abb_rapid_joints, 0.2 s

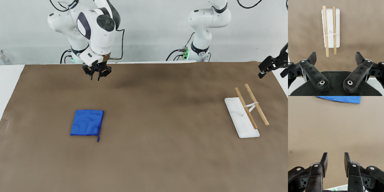R joints 24 -13 5 -136 -13 111 35, 381 -250 152, -6 -30 -95, 4 -95 29, 31. L joints -4 1 8 -93 -1 92 7, 548 494 329, -6 -2 -100, 2 -100 1, 89. Camera 1020 -43 877, -58 4 -81, 4 100 2
T_ROB_R: MoveAbsJ [24.2,-13.2,4.7,-136.0,-13.5,111.2,34.5], vmax, fine, tool0;
T_ROB_R: g_MoveTo 31.1;
T_ROB_L: MoveAbsJ [-4.2,0.7,7.8,-93.3,-0.6,91.5,7.0], vmax, fine, tool0;
T_ROB_L: g_MoveTo 88.6;

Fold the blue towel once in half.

T_ROB_R: MoveAbsJ [24.0,-14.3,5.1,-137.0,-13.4,111.8,34.4], vmax, fine, tool0;
T_ROB_R: g_MoveTo 30.5;
